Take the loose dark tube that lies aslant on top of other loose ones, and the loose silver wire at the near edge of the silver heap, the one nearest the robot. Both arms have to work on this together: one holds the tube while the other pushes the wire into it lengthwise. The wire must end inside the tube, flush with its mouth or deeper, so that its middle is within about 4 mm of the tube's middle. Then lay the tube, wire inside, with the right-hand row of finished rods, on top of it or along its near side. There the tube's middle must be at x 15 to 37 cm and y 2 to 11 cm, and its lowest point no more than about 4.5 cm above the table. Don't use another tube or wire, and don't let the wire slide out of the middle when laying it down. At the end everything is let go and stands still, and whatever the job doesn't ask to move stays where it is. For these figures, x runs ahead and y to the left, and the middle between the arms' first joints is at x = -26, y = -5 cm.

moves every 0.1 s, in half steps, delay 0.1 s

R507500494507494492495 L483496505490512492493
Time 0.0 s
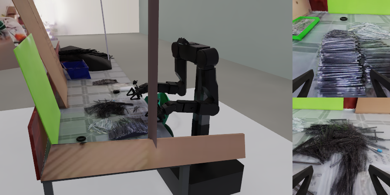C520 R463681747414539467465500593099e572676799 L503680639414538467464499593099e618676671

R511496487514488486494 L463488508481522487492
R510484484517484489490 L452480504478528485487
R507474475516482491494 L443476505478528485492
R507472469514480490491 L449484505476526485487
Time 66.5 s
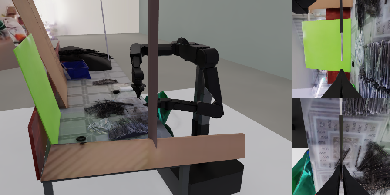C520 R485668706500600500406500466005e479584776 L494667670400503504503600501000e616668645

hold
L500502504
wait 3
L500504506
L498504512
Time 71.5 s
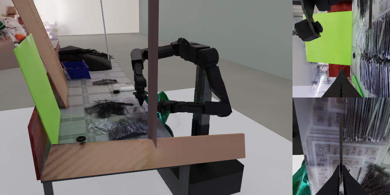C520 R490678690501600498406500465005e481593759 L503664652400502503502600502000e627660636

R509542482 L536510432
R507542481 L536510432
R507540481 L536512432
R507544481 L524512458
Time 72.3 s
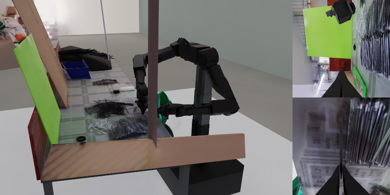C520 R494690681501600499407500464005e486603748 L510664636400502502502600501000e635653629

R497518490 L507506498
R501522492 L505506498
R506524496 L503502497
R503522497
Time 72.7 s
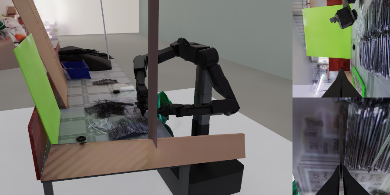C520 R494692678500600499406500465005e487604746 L510665636400503502503600501000e635653629

R503522499
R503524499
R504520501
R502516505
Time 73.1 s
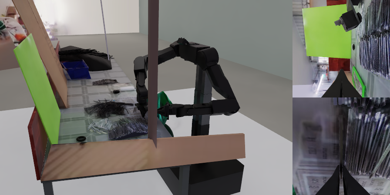C520 R494694677501600498406500465005e488606744 L511665636400503502503600501000e635653629

R500512506
R499512508
R502512507e503514503
R502512507
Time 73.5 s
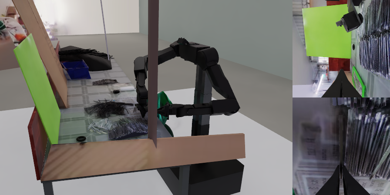C520 R494695677500600498406499465005e488606744 L511665636400503502503600501000e635653629

R504506501
R496496499
R494494498
R496494499
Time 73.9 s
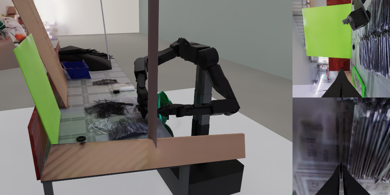C520 R495697678501600500406501465005e489608744 L511665636400503502503600501000e635653629

R496494499
R497494497
R500496496
R500496496
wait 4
R498504499
R496510499
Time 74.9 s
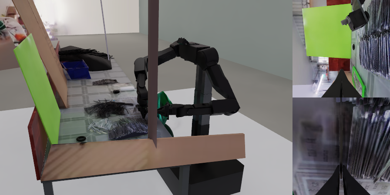C520 R495697678501600499406500465005e488608744 L511665636400503502503600501000e635653629

R496514500
R500516500
R508520501
R510522502
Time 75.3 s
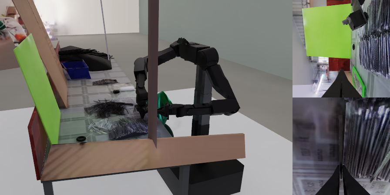C520 R493697678499600499406499465005e489608744 L511665636400503502503600501000e635653629

R512522502
R500500500500500500495
hold
R502498501
R503498503
R504500501
R504500500500500500514
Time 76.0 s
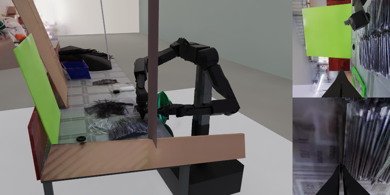C520 R493698677500600499406499465005e489609744 L511665636400503502503600501000e635653629

R504500500500500500506
hold
hold
hold
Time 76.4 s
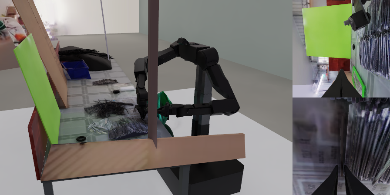C520 R494698677500600499406499465011e489609744 L511665636400503502503600501000e635653629

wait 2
R499486502
R499472502
R499442504498498499505
R491420507498500499505
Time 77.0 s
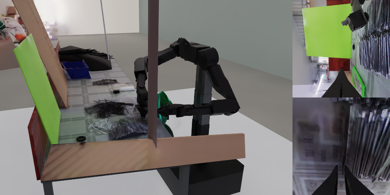C520 R494696678500600500406500465012e488607745 L511665636400503502503600501000e635653629

R483410524498500499517
R481412534496500500515
R490446526496500499508e483476547
R499476508
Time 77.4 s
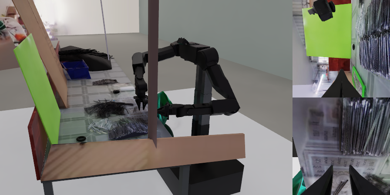C520 R490681683499600499406499466029e484599752 L511665636400503502503600501000e635653629

R508494495
R513498494
R511498493
R511498493
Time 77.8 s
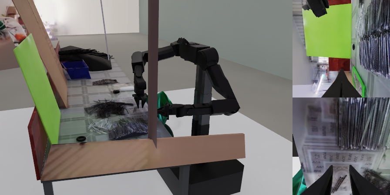C520 R489679684499600499406499467029e483597755 L511665636400503502503600501000e635653629

R508500495
R508502496
R506502500
R506504500
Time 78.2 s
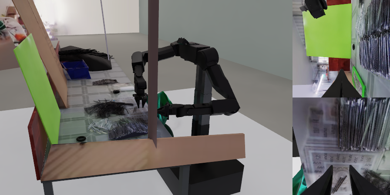C520 R490679683500600498406499466029e483597755 L511665636400503502503600501000e635653629

R504502501
hold
hold
hold
